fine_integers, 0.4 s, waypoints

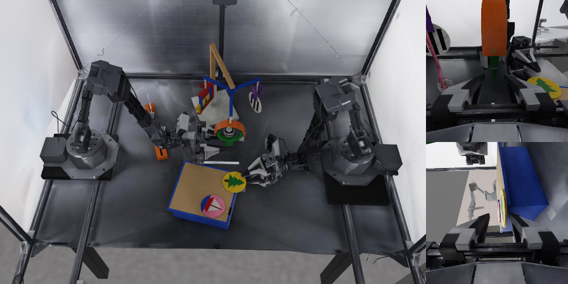R -108 -86 91, -31 95 -8, 3 -8 -100, 35. L -1 -15 134, -2 -100 -2, -100 2 0, 36. Camera -742 4 1206, 57 1 -82, 3 -100 0
-10761,-8604,9092,-16383,-2640,2344,3532,-77,-1527,13425,12136,-12361,11846,3558

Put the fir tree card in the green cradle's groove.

-11040,-9088,7667,-16749,-2759,2388,3446,-143,-2643,14277,11940,-12181,11966,3630
